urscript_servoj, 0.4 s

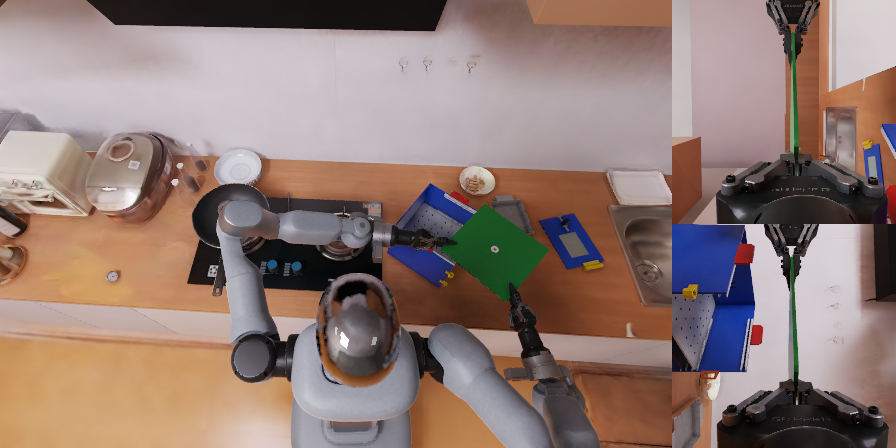R joints -13 -67 -90 131 -36 22 62, 195 -448 293, 99 10 0, 0 0 100, 4. L joints 151 73 -95 -99 4 -15 -24, 331 -316 294, -17 -99 0, 0 0 -100, 4. Camera -138 24 1257, 49 1 -87, -2 -100 -2
servoj([-0.2251, -1.1643, -1.5624, 2.2882, -0.6278, 0.3907, 1.0905]) # right
rq_move(245) # right
servoj([2.6377, 1.2676, -1.6523, -1.7365, 0.0696, -0.2582, -0.4144]) # left
rq_move(245) # left

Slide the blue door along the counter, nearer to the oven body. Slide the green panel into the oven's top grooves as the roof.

servoj([-0.2232, -1.1650, -1.5649, 2.2879, -0.6310, 0.3924, 1.0897]) # right
rq_move(255) # right
servoj([2.6376, 1.2675, -1.6507, -1.7393, 0.0699, -0.2547, -0.4194]) # left
rq_move(194) # left
